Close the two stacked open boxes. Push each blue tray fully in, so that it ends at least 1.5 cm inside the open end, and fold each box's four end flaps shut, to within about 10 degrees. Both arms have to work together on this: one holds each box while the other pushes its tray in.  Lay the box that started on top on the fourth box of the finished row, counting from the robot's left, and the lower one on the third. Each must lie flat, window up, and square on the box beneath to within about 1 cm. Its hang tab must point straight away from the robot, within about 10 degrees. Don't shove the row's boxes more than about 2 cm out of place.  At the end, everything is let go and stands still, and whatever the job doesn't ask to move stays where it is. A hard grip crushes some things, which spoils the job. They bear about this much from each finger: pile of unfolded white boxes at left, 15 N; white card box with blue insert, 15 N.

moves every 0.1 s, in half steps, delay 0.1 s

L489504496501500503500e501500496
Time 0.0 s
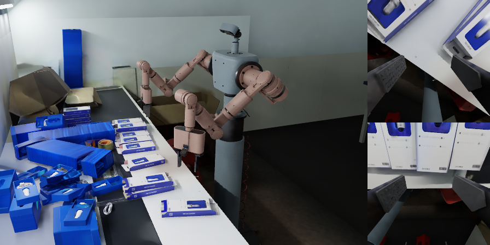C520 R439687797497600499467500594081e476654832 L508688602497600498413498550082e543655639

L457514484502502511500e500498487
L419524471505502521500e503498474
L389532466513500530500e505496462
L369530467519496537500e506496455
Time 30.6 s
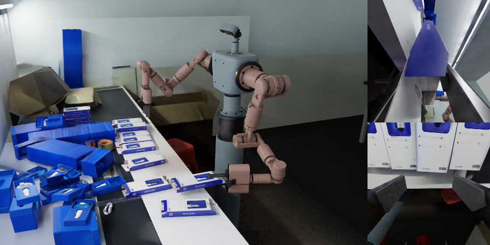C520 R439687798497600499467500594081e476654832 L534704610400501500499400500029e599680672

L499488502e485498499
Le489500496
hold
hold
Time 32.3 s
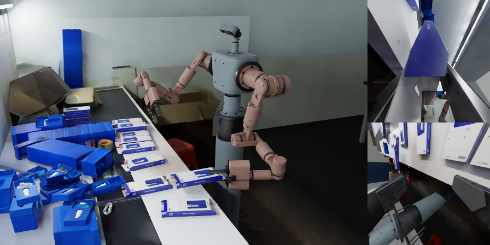C520 R465673740531564430464576554081e488665819 L533701610400501500499400500029e597679673

R544380425441500464500e537524469
R530382447446502466500e534520472
R519390466454502468500e530516475
R509408482463502474500e525512479
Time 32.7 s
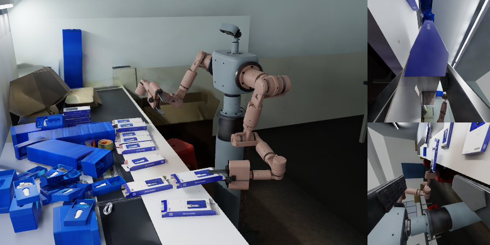C520 R474649725542522412486597518081e494670813 L533701610400501500499400500029e597679673

R503432491471502479500e520510486
R501462496483502488500e513506492
R500488500493500495500e506502496
hold
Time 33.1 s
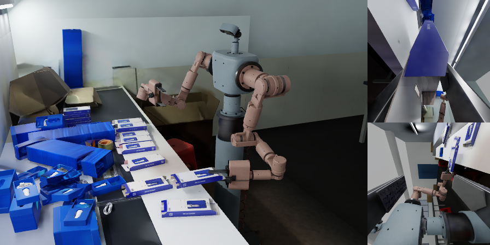C520 R475637723542501409499600501081e498672810 L533701610400501500499400500029e597679673

hold
hold
hold
L491496501501502503500e499502496
L469482508502510507500e494504487
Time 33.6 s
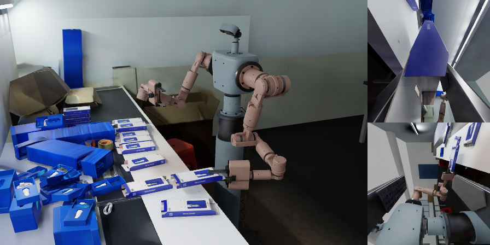C520 R474637723542501409500600501081e498672810 L533701610400501500499400500029e597679673

L441460521503520514500e485506476
L415440535506530519500e476506466
L397422550507540522500e467506456
L390406564506548524500e460506445
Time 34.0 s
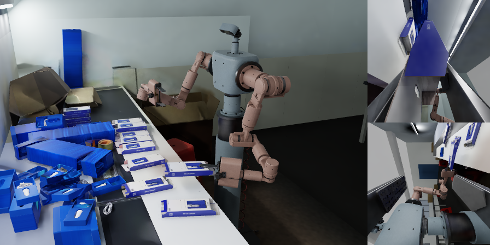C520 R474637723542501409500600501081e498672810 L520692616402490517509401495029e593680668

L392396580504556523500e454502439
L404390595501560520500e448498432
L419390607498564516500e444494431
L438398614496568511500e441488428
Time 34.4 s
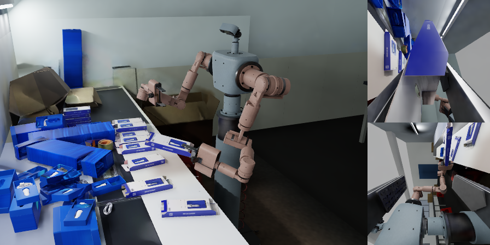C520 R474637723542501409500600501081e498672810 L499671634419476553519403485029e584680656

L460408617491568507500e439482427
L478422613485564501500e440478431
L495440607482560498500e443474435
L508456594479556494500e445470440
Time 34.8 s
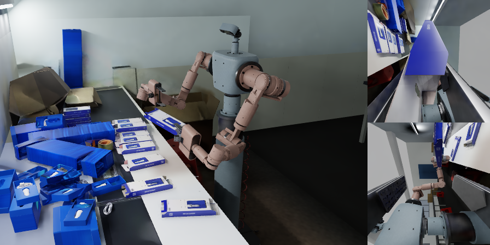C520 R474637723542501409500600501081e498672810 L491654658453479586513402483029e572676642

L516470580477550492500e450468446
L519482564477540492500e457470455
L521492548482532491500e468474465
L518498532486524493500e475480474
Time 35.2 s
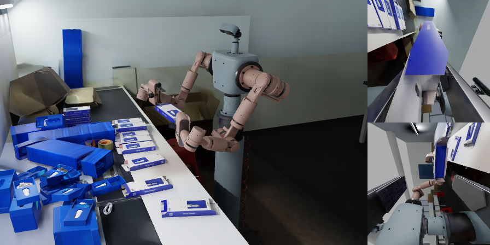C520 R474637723542501409500600501081e498672810 L495648674483494598503400494029e563671632

L510500519491514497500e485488484
L504500508496504499500e496496494
L500500500
hold
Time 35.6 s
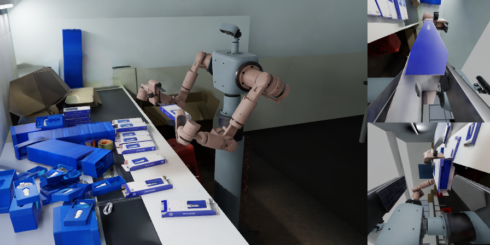C520 R474637723542501409500600501081e498672810 L497648677492500600500400500029e560668629

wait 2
R500498487
R500498477
R500498470501502498500
R500498470
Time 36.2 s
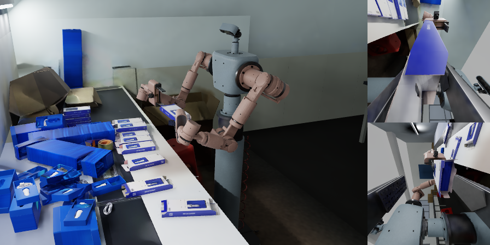C520 R474637721542500409500600500081e498671808 L497648677492500600500400500029e560668629

R500498470
R501496473
R505498474
R510500474
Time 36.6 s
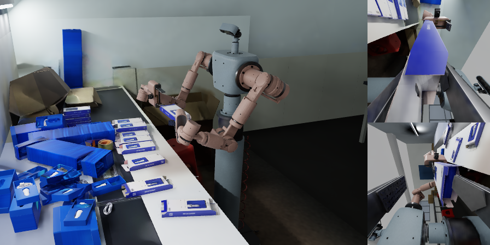C520 R474637715541500409501600501081e499671805 L497648677492500600500400500029e560668629

R512500472
R514498473
R514498473
R512500472
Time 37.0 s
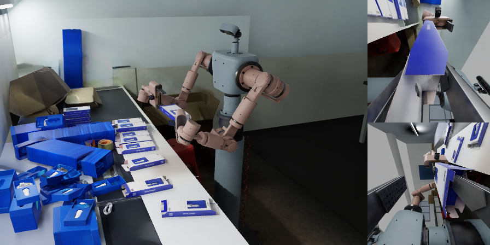C520 R476637709541500409501600501081e500671802 L497648677492500600500400500029e560668629

R512500472
R512500472
R509500482
R505498493
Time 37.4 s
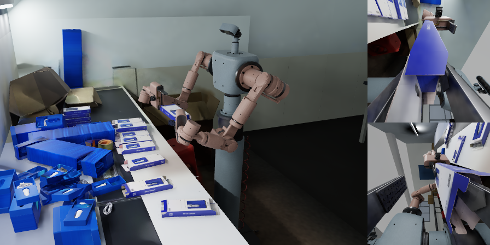C520 R479637704541500409501600500081e502670799 L497648677492500600500400500029e560668629

hold
R494500511
R488500521
R487500525
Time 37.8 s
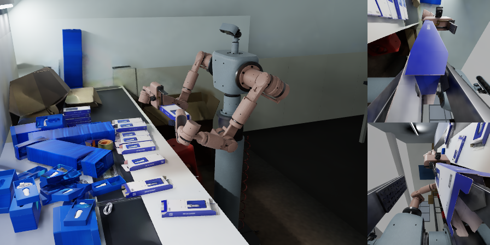C520 R478636705541500409500600500081e502670799 L497648677492500600500400500029e560668629

R486500527
R487500525
R487500523
R487500525
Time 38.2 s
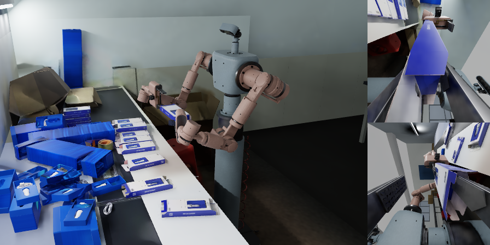C520 R476636710541500409500600500081e500670802 L497648677492500600500400500029e560668629

R484500526
R484500526
R487500523
R491476512
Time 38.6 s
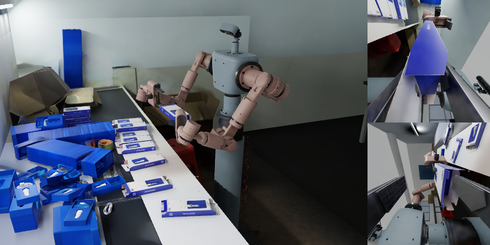C520 R473636715541500409500600500081e497670805 L497648677492500600500400500029e560668629

R493450502
R502464488
R508490477
R509500482
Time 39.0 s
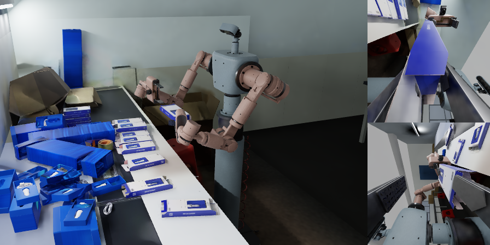C520 R472630715541500409500600500081e495668804 L497648677492500600500400500029e560668629

R505512491
R504524495
R504522495
R507514488
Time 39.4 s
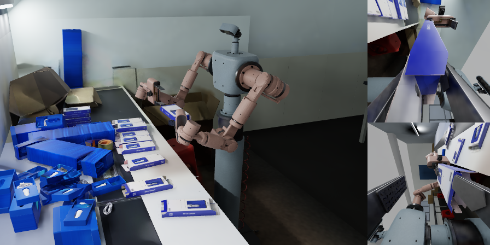C520 R473633713541500409500600500081e496668803 L497648677492500600499400500029e560668629

R510510478
R511508474
R509506480
R505502491
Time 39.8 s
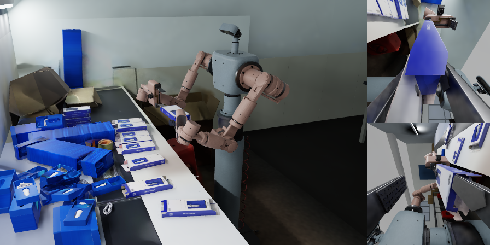C520 R475635709541500409500600500081e498669801 L497648677492500600499400500029e560668629

hold
R497504509
R493504521
R489506526
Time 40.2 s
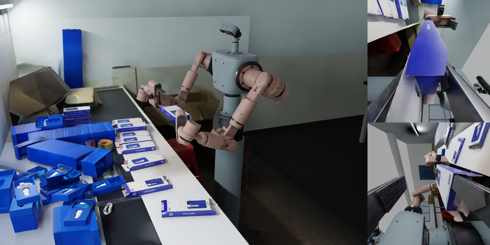C520 R475635709541500409500600500081e499669801 L497649676492500600499400500029e560668628

R488506528
R488506528
R488506528
R491504518
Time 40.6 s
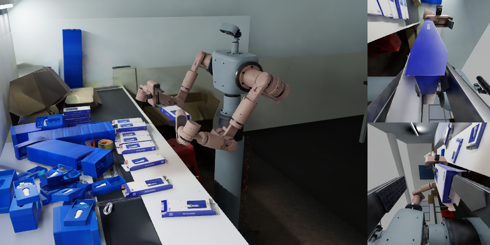C520 R473636714541500409500600500081e497669804 L497649677492500600499400500029e560668628

R487502502
R478500490
R475500487
R475500487
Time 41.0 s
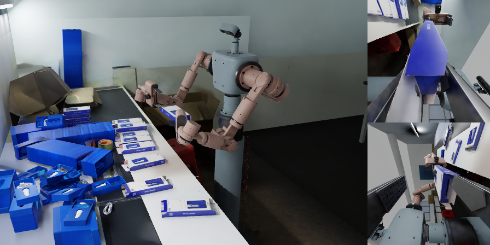C520 R469637715541500409501600500081e495668805 L497649677492500600499400500029e560668628

R474500489
R472498488
R473498486
R479500488
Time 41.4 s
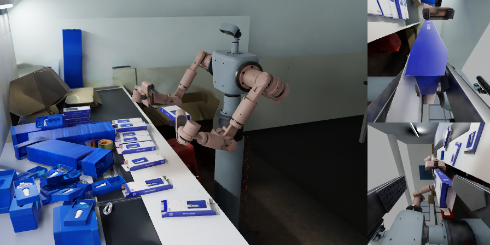C520 R464637713542500409501600500081e491665804 L497649677492500600499400500029e560668628

R497500484
R510500478
R514500479
R519500494
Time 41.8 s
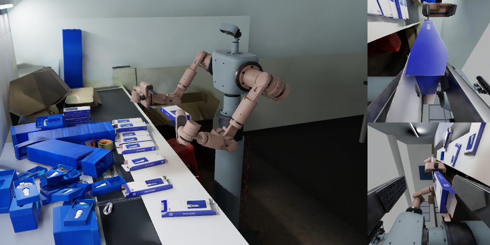C520 R463637709541500409501600500081e491664802 L497649677492500600499400500029e560668628

R526500505
R529500508
R523500506
R521502495
